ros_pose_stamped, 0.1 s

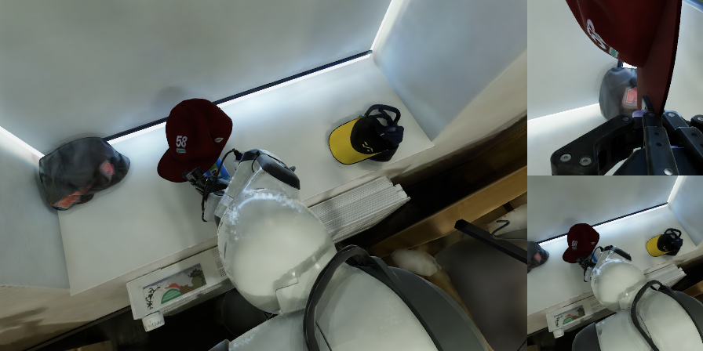R 602 -119 158, 91 21 -35, -36 1 -93, 1. Camera 224 -66 900, 30 -26 -92, -66 -75 0
pose: {position: {x: 0.6016, y: -0.1194, z: 0.1582}, orientation: {x: -0.619, y: 0.541, z: -0.332, w: 0.463}}
gripper: {position: 0.0012}

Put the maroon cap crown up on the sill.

pose: {position: {x: 0.6003, y: -0.1156, z: 0.1751}, orientation: {x: -0.626, y: 0.528, z: -0.333, w: 0.467}}
gripper: {position: 0.0003}
